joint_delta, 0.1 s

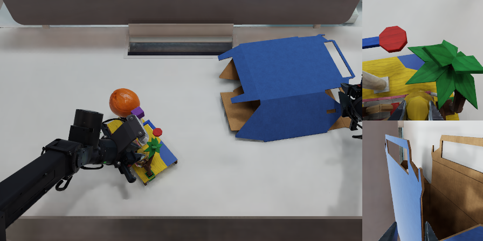R joints -21 125 83 16 -28 77, 583 -439 104, 90 16 -41, -40 -7 -91, 27. L joints -14 97 62 -18 30 38, 387 125 97, 36 -60 -71, -87 -50 -1, 23. Camera -3 10 867, 53 1 -85, 1 -100 -1

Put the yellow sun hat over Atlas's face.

R500500500500500500501 L500504490513500499495
